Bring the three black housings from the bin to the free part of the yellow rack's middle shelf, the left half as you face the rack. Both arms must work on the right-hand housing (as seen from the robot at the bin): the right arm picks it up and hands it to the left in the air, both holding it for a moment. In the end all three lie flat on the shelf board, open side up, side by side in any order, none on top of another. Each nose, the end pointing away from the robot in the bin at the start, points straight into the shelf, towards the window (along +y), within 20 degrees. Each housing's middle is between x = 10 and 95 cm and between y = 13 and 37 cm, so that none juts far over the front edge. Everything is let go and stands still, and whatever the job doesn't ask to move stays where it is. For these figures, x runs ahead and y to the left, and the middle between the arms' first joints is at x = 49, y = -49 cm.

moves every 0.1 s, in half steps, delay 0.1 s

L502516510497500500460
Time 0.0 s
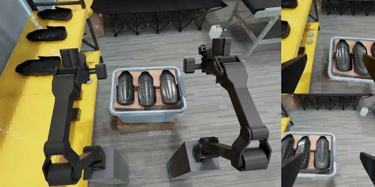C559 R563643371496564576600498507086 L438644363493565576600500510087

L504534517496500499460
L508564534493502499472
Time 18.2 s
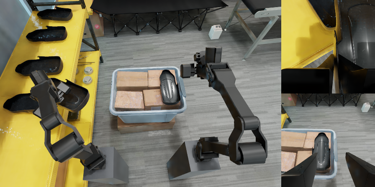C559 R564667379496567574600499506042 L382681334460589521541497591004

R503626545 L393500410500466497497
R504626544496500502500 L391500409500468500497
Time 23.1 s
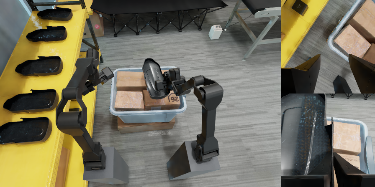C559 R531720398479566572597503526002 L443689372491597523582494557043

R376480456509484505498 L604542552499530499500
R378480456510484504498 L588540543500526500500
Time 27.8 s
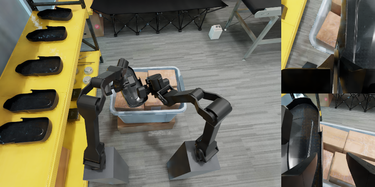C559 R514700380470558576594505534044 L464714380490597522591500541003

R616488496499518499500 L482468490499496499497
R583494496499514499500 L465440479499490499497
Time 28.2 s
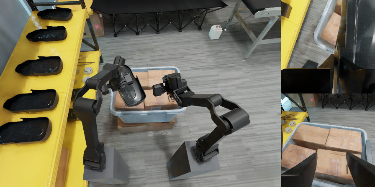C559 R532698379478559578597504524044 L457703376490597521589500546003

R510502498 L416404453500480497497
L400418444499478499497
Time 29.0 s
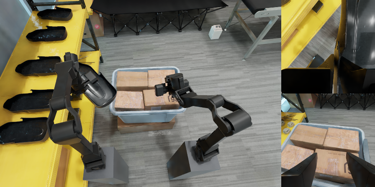C559 R533698379479558578597504523044 L413682352485598516568498573003

L378500426500474497497
L381500421500474497497
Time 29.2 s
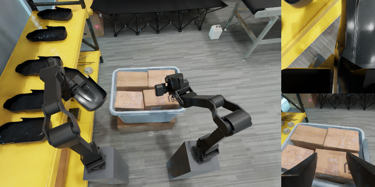C559 R533698379479558578597504523044 L400682345485598515561497579003

L387500416499474499497
L394500409500474497497
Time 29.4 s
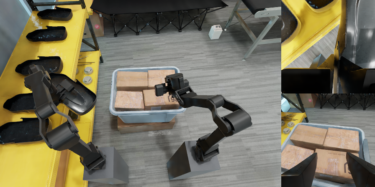C559 R533698379479558578597504523044 L389682337484598513554497584003

L398500401500472497497
L407500394500472497497
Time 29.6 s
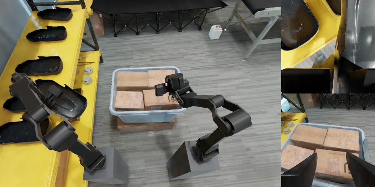C559 R533698379479558578597504523044 L378682327484598512545497589003

L414500389500472497497
L424500381500472497497
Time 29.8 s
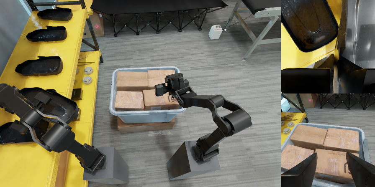C559 R533698379479558578597504523044 L369682316484598510536496593003

L429500378500474497497
L438500370500474497497
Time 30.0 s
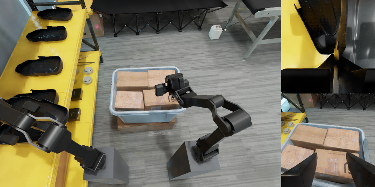C559 R533698379479558578597504523044 L362682303484598508527496596003

L445500369501474499497
L450500367501474499497
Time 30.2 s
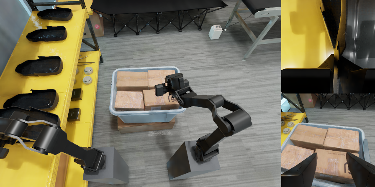C559 R533698379479558578597504523044 L356682290484598507518496598003

L451500368500474497497
L453512370501474496497
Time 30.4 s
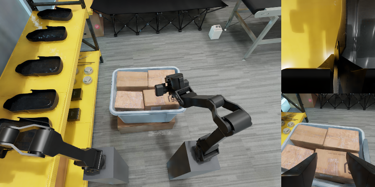C559 R533698379479558578597504523044 L351682276484599506508495600003

L454524371501474496497
L461564393502480491497
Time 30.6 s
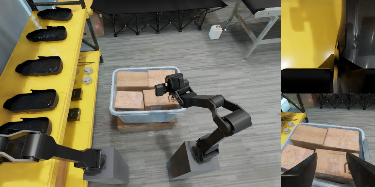C559 R533698379479558578597504523044 L347684263486599505499495600003

L468594415501486487497
L482604454501494487497
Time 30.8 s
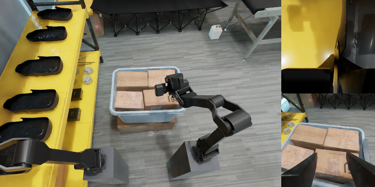C559 R533698379479558578597504523044 L344694255490599505493494600003

L490592475501498490497
L497566492501500493497
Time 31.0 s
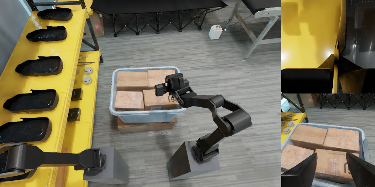C559 R533698379479558578597504523044 L342703252493600505492495600003

L498548496
L499534499501500496497
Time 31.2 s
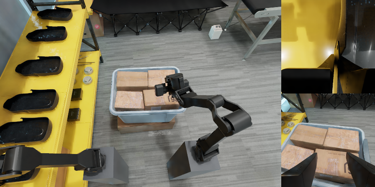C559 R533698379479558578597504523044 L342708251495600505492494600003

L500534497
L500520497
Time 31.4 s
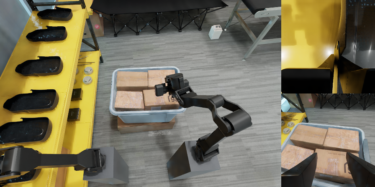C559 R533698379479558578597504523044 L342711251496600506492494600003

L500506500
hold
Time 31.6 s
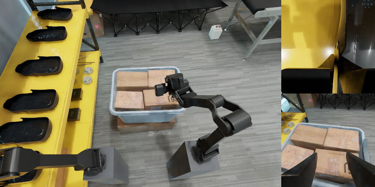C559 R533698379479558578597504523044 L342712251496600505492494600003

hold
hold
L500500500499500499540
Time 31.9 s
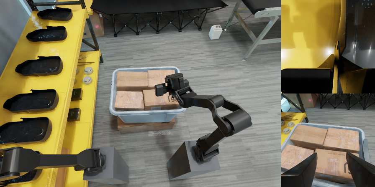C559 R533698379479558578597504523044 L342712251496600506492494600003

L500500500500500500540
L500500500500500500533
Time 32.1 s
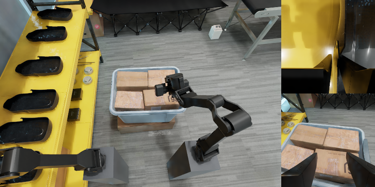C559 R533698379479558578597504523044 L342712251496600505492494600032

L501502501501500499511
hold
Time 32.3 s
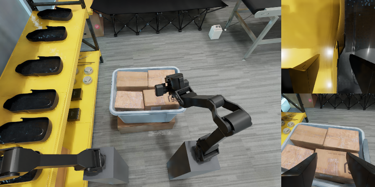C559 R533698379479558578597504523044 L342712251496600505492494600044

hold
hold
